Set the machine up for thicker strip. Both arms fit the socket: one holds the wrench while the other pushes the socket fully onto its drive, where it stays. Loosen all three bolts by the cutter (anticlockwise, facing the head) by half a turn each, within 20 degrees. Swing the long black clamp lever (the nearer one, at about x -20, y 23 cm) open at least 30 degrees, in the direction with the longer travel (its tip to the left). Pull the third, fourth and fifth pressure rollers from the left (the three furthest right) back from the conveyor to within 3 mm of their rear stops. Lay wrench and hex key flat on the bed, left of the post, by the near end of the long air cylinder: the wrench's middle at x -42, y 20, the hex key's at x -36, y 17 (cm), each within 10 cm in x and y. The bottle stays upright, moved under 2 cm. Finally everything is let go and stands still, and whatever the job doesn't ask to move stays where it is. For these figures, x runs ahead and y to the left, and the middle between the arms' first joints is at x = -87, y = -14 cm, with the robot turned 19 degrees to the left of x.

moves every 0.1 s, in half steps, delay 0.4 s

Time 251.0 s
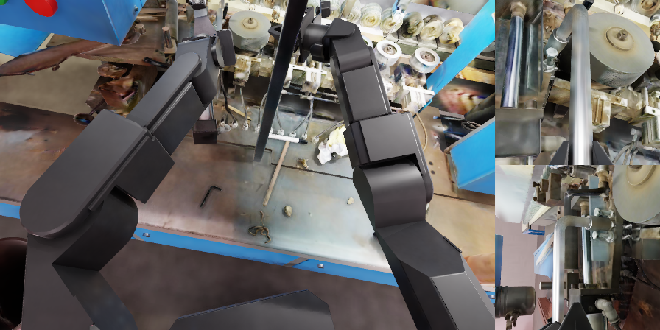C563 R524603392419529551534594501000e586604295 L495609381515553584596471501013e454580272

L524502498
L526500496
L526500496
L524502498
L522502498
L522502500
L522500500
L522498500
L522498500
L520498498
L520498498
L522498500
L524498500
L520500500
L520500502
L516498501
L508496501
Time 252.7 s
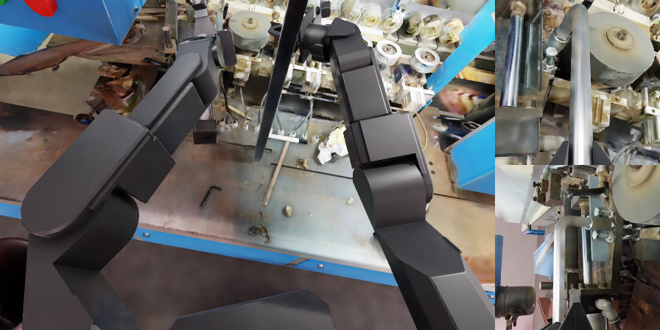C563 R524603392419529551534594501000e586604295 L495609381515553583596471501013e455580272

L506498499
L508498499
L506498501
L506498501
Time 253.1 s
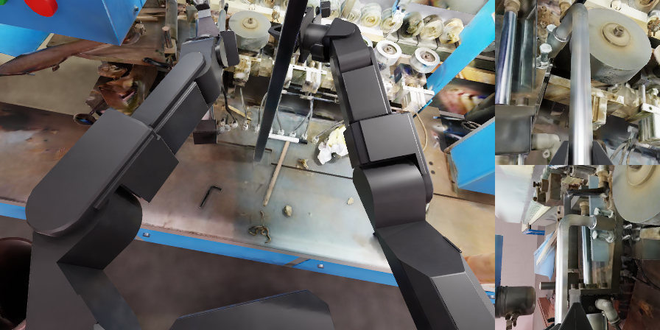C563 R524603392419529551534594501000e586604295 L496609381515554583596471501013e456580273

L504498498
hold
L496498502
L494498501
L496498500
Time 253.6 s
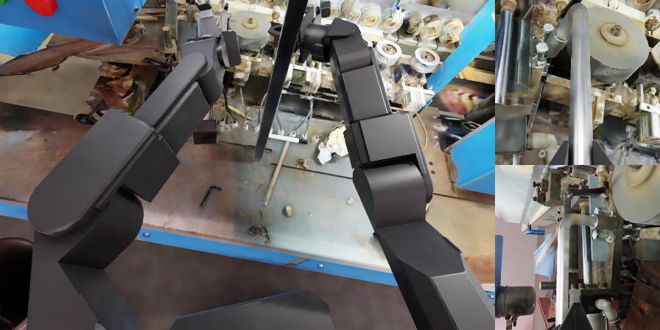C563 R524603392419529551534594501000e586604295 L497609381516554583596471500013e456580273

L498496500
L494498501
L496498500
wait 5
L496498500500502502490
L492498499
L490498499
L490498499500504502490
L492498499
L490498499
